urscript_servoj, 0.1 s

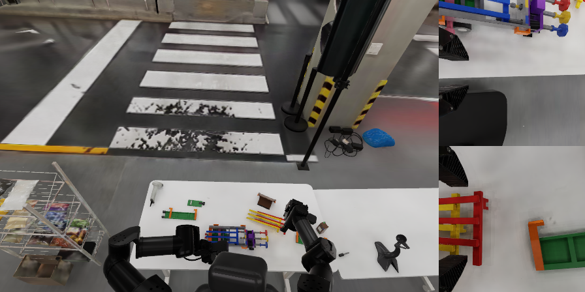R joints -46 -32 45 -48 -157 -25 -68, 521 -389 41, 4 9 -99, -91 41 0, 92. L joints -66 49 -98 -126 44 48 -14, 280 17 124, -2 -51 -86, -100 4 0, 34. Camera -95 78 1398, 69 -4 -72, -2 -100 3
servoj([-0.8096, -0.5569, 0.7889, -0.8326, -2.7428, -0.4408, -1.1877]) # right
rq_move(26) # right
servoj([-1.1510, 0.8550, -1.7046, -2.2069, 0.7765, 0.8332, -0.2440]) # left
rq_move(170) # left

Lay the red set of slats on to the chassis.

rq_move(37) # right
